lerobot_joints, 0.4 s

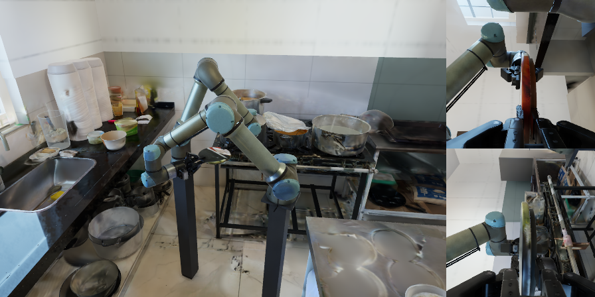R joints -160 -47 82 -35 -135 -269, -90 107 205, 91 -42 0, 0 0 -100, 23. L joints 31 -67 116 -51 -140 90, 67 58 208, -99 17 -1, 1 0 -100, 11. Camera -1238 -620 947, 79 42 -45, 46 -89 0
{"right_j1.pos": -160.1, "right_j2.pos": -47.4, "right_j3.pos": 82.5, "right_j4.pos": -35.1, "right_j5.pos": -135.3, "right_j6.pos": -268.9, "right_grip.pos": 26, "left_j1.pos": 31.0, "left_j2.pos": -66.7, "left_j3.pos": 116.5, "left_j4.pos": -50.5, "left_j5.pos": -139.5, "left_j6.pos": 90.5, "left_grip.pos": 13}

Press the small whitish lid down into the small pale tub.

{"right_j1.pos": -156.4, "right_j2.pos": -44.7, "right_j3.pos": 76.5, "right_j4.pos": -31.9, "right_j5.pos": -131.6, "right_j6.pos": -268.9, "right_grip.pos": 59, "left_j1.pos": 33.1, "left_j2.pos": -65.9, "left_j3.pos": 113.9, "left_j4.pos": -49.4, "left_j5.pos": -137.2, "left_j6.pos": 90.2, "left_grip.pos": 1}
